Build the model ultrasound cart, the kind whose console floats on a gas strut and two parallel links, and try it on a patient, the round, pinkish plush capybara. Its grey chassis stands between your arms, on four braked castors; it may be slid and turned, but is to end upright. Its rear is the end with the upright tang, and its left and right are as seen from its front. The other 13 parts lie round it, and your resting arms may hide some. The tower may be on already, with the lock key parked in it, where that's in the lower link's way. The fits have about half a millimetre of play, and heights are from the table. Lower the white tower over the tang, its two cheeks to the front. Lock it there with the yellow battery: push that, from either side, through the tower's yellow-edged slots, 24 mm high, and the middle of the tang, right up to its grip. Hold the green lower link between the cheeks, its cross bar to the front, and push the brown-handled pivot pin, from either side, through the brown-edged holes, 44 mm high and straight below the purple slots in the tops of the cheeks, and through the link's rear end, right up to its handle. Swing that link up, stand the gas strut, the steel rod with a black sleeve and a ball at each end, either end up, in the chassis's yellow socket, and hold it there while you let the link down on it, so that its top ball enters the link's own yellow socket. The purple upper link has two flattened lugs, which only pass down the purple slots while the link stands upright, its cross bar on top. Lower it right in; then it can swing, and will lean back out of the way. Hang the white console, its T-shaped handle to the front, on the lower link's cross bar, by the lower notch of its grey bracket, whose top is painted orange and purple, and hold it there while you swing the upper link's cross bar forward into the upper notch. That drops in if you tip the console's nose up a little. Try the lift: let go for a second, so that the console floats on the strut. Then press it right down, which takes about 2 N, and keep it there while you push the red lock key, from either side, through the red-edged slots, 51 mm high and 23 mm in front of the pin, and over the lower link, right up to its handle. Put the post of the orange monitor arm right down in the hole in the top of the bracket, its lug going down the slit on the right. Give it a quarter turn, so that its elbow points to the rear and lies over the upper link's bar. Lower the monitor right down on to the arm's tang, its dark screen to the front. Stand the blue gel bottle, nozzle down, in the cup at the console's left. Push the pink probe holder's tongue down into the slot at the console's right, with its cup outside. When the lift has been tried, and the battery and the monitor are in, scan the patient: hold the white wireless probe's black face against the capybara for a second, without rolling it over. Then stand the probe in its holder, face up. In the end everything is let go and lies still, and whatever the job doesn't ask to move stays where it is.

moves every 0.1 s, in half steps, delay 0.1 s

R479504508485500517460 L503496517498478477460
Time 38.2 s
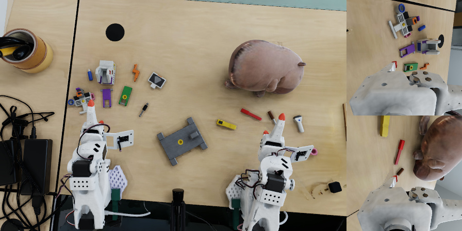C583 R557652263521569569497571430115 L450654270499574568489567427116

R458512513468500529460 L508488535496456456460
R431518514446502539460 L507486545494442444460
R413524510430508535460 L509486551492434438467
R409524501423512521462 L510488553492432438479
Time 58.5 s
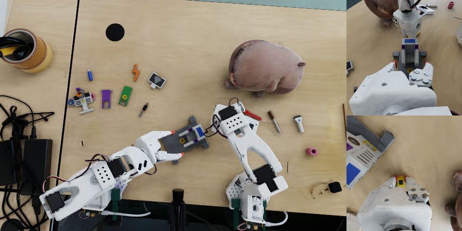C583 R529666269507600499467502406013 L499647256570560539454496589048

L502490496
L502490496
L502490496
L501494498
L501496498
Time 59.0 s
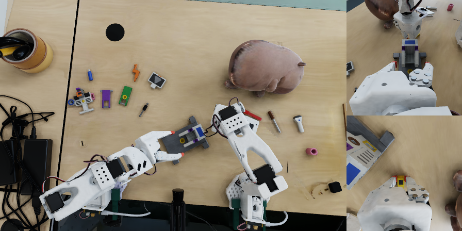C583 R529666269507600499467502406013 L499646256571559540454496589048

hold
hold
hold
hold
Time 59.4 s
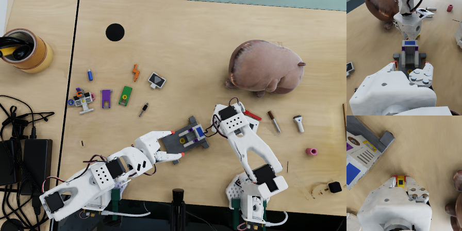C583 R529666269507600499467502406013 L499646256571558540454496589048

R495478482498480499490 L493506510483480490491
R491454467497462501490 L488510521466460479491
R490464447501430503490 L477514534450440470493
R487486430502404505490 L470520539440428463500
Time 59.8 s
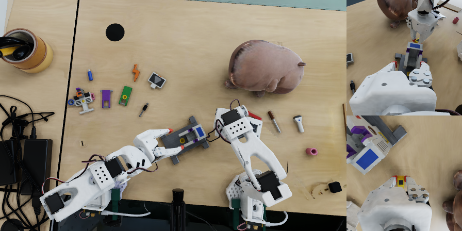C583 R529661263506600500493500400013 L497646259568558545434522572040

R489496430498398504490 L467520537440426458500
R487496443500398504490 L465522536442424455500
R487496452501400503490 L463522536444424451500
R488496456501404503490 L462522533444426449500
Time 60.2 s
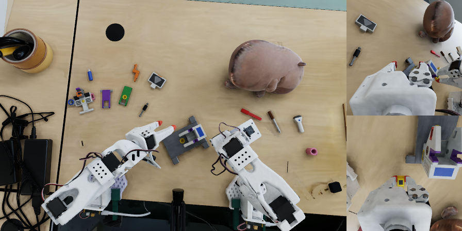C583 R526661251503600503563501422013 L490649267559558556426567509039

R489496457501402503490 L460522532447424448500
R490496460503400504490 L459526529447424448500
R486496464503398504490 L457526526451424446500
R479496470505398503490 L455524525454424443500
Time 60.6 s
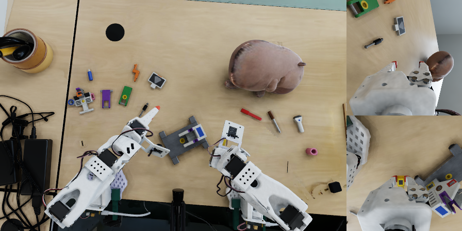C583 R524660243498600505599503484013 L483652274550557566472582450039

R471498477505404503490 L454524522455424441500
R466500484505410503490 L455524521458424440500
R476500500504452502490 L454526518461424437500
R489502510502490501490 L453526515464424436500
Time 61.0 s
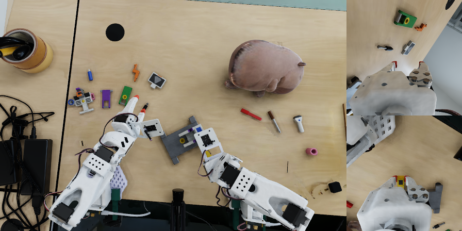C583 R520661239495600505592503539013 L474655279538556573543559432039

R494502513 L452526513467424435500
R494502513 L451526510469424434500
R495500511 L458522504476436444500
R496498505 L465518503482448454500
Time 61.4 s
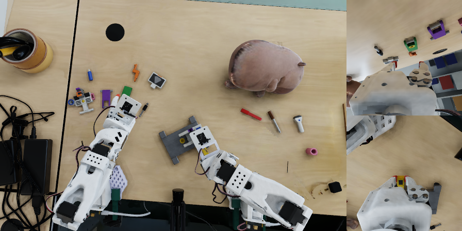C583 R519662241496600505591502541013 L465658282525557578591514460039

R496498503 L480514499487470476500
R496498503 L491512496493492497500
R496498503 L495508497
R496496503 L496506498
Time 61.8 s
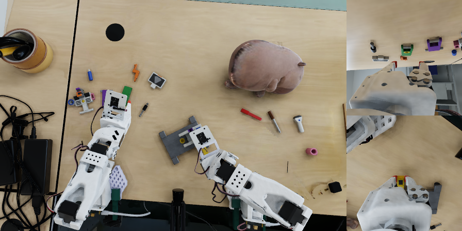C583 R519662241495600505591502541013 L463659282522557579596503471039

R497498501 L495508496
L495506496
L496506498
hold
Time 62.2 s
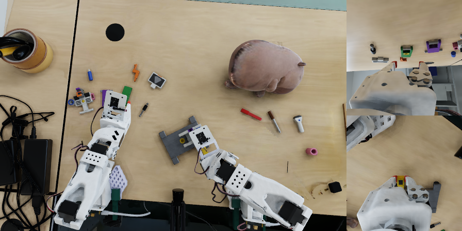C583 R519661241495600505591503541013 L462660282521558579596503472039

hold
hold
hold
R501498503499498497490 L504512497498500495500
R501498507 L508520497497500492500
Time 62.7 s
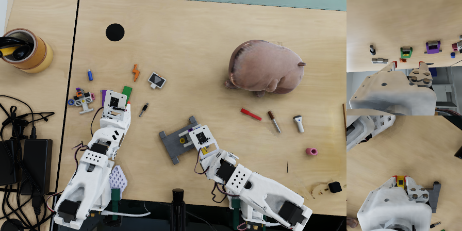C583 R518661241495600506591503542013 L462661282521557579596502472039

R504500506498498495490 L508524493496500494500
R499500506499498497490 L508518497
R495500511 L506518501499502497500
R498500508 L505512503
